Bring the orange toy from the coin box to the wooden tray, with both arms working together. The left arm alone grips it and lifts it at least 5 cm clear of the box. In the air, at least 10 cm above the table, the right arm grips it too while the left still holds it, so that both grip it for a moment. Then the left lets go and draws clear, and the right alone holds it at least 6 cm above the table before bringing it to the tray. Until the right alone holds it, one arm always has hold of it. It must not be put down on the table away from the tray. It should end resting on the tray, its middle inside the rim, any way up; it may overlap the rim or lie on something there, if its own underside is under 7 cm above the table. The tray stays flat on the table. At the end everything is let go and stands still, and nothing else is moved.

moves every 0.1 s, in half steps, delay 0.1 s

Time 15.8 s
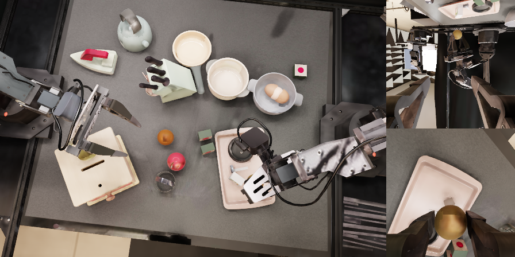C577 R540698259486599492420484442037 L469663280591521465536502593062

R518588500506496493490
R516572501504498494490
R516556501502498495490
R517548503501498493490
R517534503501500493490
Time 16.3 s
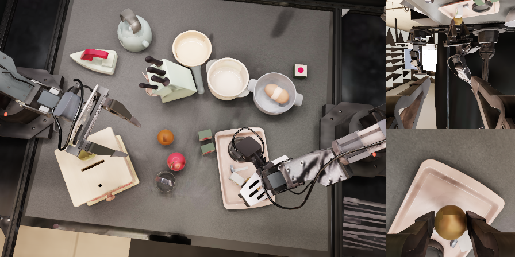C577 R540710258486599493421485440037 L469663280591521465536502593062

R517524503502500495490
R515518504504500494490
R515518504504500494490
R515516504502500495490
R514516502502502495490
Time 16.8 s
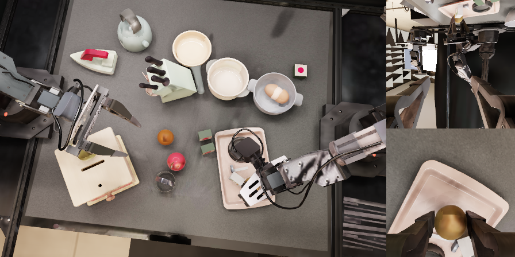C577 R541712259487599493421486440037 L469663280591521465536502593062

R512512501
R509508500
R506504499
R504502500
hold
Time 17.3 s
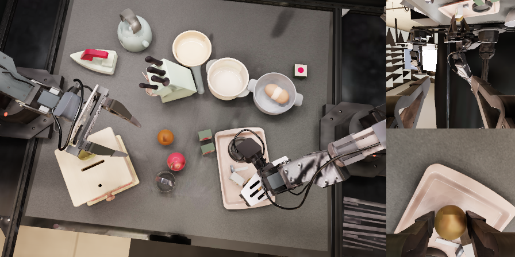C577 R542713259489599494421487440037 L469663280591521465536502593062

hold
hold
R500500500500500500518
R500500500500500500518
R497500499500500500515
hold
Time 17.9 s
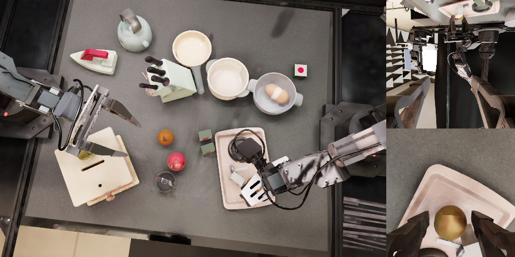C577 R542713259489599494421488440054 L469663280591521464536502593062

hold
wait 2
R501472502
R506444504
R506404504
R505380502
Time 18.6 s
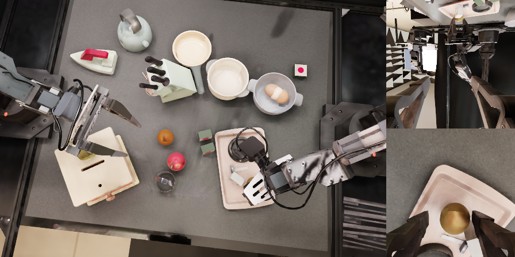C577 R545707260491599495421490440054 L469663280591521464536502593062

R504384503
R504398503
R500436500
R495466498
R492484497
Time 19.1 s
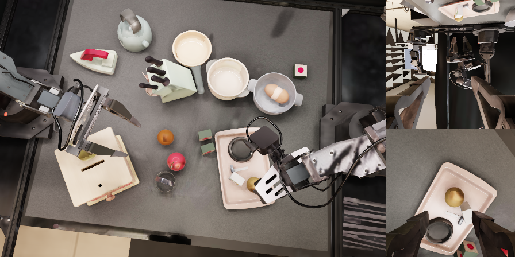C577 R547690261491599495421490440054 L469663280591521465536502593062

R491488495
R489486496
R491488495
R494492496
R497494499
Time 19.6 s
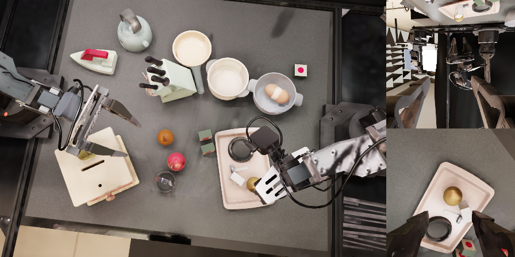C577 R546689261490599495421489440054 L469663280591521465536502593062

R497496499
hold
hold
hold
hold
